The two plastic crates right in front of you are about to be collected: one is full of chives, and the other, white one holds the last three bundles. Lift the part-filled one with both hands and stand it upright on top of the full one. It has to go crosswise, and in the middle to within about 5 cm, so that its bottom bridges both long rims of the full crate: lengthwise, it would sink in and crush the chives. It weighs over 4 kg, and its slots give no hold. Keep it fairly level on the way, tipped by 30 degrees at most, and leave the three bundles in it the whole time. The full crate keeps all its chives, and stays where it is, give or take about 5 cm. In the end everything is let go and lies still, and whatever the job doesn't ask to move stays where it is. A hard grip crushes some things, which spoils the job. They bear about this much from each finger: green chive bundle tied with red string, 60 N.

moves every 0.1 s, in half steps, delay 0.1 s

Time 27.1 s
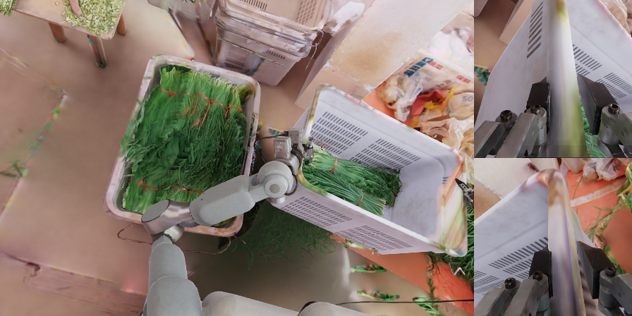C565 R761719338500549587577556469024e692660218 L611713364559544568574437476025e498735288

R479368535517498500490e494456489 L500394506506504494490e497446550
R478370533515498501490e493456492 L498398507508504493490
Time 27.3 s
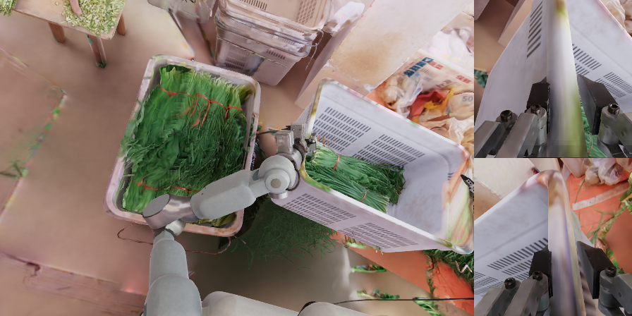C565 R760712339500548588577556469024e692657216 L610706365560544567573436476025e498731292

R476374534515498499490 L497404510506504494490
R472374535515498499490 L495406510506504494490
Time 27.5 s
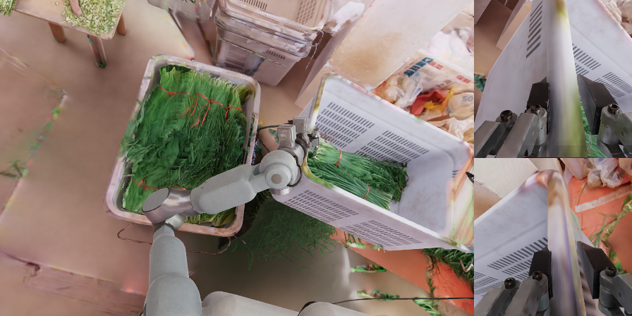C565 R759706340501548588576556468025e692654215 L609700366560543567573436476025e498727296

R469372532515498501490 L493404511506504494490e487442541
R468372530517498500490 L493404511506504494490e479434542
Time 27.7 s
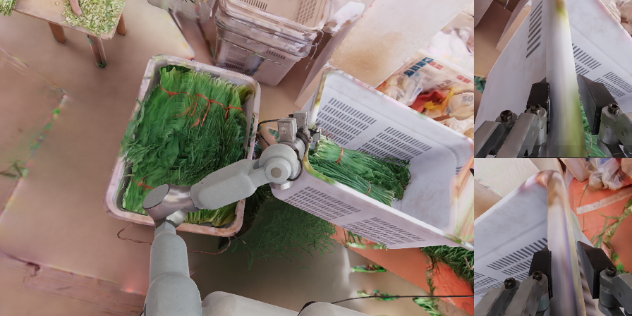C565 R757700341501549587576556468025e691651213 L607695367561543567573436476025e497723298

R464372530517498500490 L489404512509504495490
R460370531517498500490e488454485 L486406514507504495490
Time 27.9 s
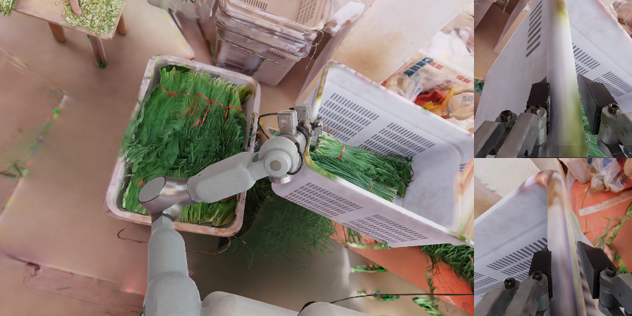C565 R756695341502548587576556467025e691649211 L605689369561543566572436475025e495718302

R453366536517496500490e484448491 L477404514507504495490
R448362540515496499490 L472400516507502495490e472434529
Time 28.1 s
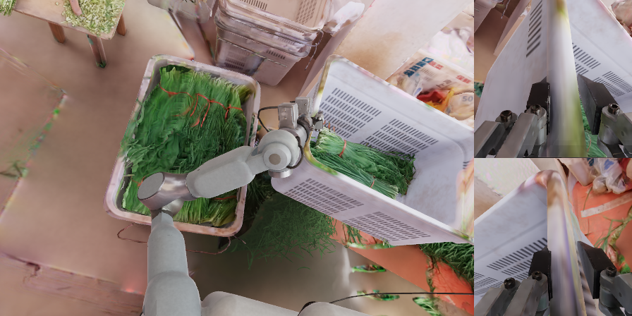C565 R753689342502548588576556467025e690646210 L603683370562543566572436474025e494714304

R442364546515496499490 L466404516507502495490e459430527
R436368548516494498490 L461406516507500495490
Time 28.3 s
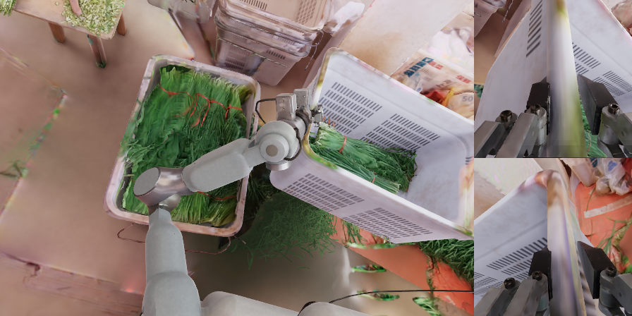C565 R749683344502549587576556467025e689642209 L600677372562544566572436474025e491709306

R438380552516492498490 L460420512507498495490
R436386552517492500490e480458516 L459428510506498494490e456452507
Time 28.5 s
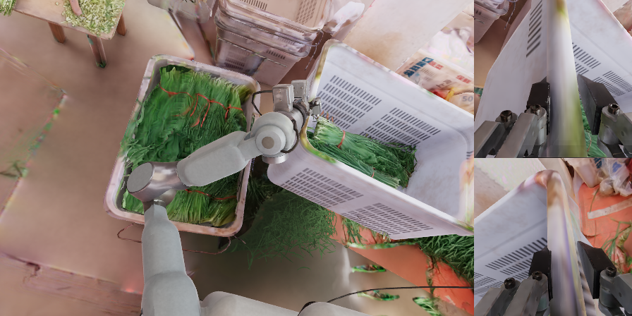C565 R745678346502549587576556467025e688640209 L595672374561543566573436475025e488704308

R437394556517492500490e479458520 L458436508506498494490e446450504
R440402553515492499490 L460440508507498495490
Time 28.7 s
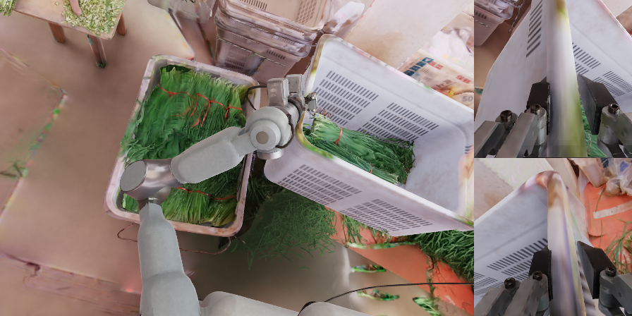C565 R741675350500548588576556469025e687637211 L590669376560544567573436476025e484700308

R446410551515492499490 L466448501507498495490
R444414552515492501490 L466452499506498494490
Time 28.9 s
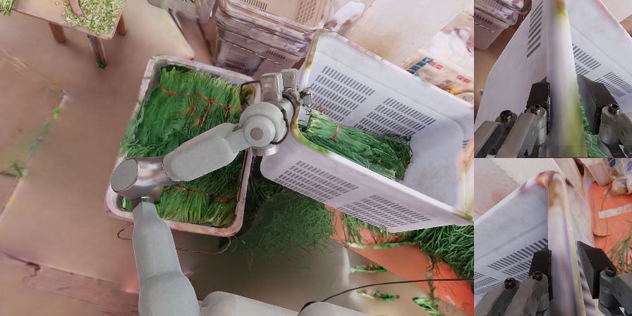C565 R737672353499548588577556470025e685634213 L586667377559543568574436477025e479697308

R441418555515490501490 L463452498507496495490e453466493
R441418555515490501490 L463452498507496495490e448462491
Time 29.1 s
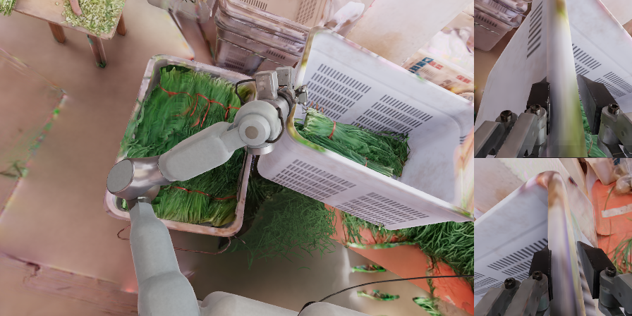C565 R733671356498548588578556471025e684633215 L582666377558544569574436479025e476696307

R442418552515490501490 L466454499509496495490
R444418552515492501490 L468458499508498493490
